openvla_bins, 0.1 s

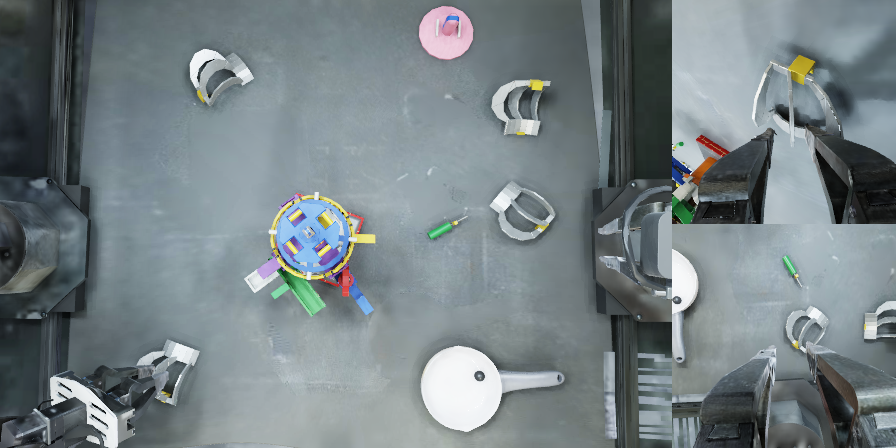R 282 22 481, -42 3 90, 1 -100 4, 22. L -257 215 665, 55 -7 83, -83 -14 54, 21. Camera 721, 0 -6 -100

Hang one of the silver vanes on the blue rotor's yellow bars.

128 128 128 128 128 128 94 128 128 128 128 128 128 86
